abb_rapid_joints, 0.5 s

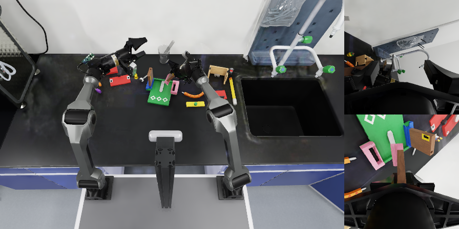R joints 21 133 -123 14 45 46, 560 -46 167, 54 36 -76, 34 73 59, 13. L joints -2 116 -101 84 -54 27, 532 96 369, 56 -83 -2, -22 -18 96, 86. Camera -199 -12 1038, 50 -2 -87, -1 -100 2
T_ROB_R: MoveAbsJ [21.2,133.2,-122.8,14.0,45.3,46.3], vmax, fine, tool0;
T_ROB_R: g_MoveTo 13.2;
T_ROB_L: MoveAbsJ [-2.0,116.1,-101.2,84.2,-53.7,27.4], vmax, fine, tool0;
T_ROB_L: g_MoveTo 86.0;

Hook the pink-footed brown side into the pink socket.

T_ROB_R: MoveAbsJ [22.7,136.3,-121.8,3.7,42.0,40.0], vmax, fine, tool0;
T_ROB_R: g_MoveTo 0.0;
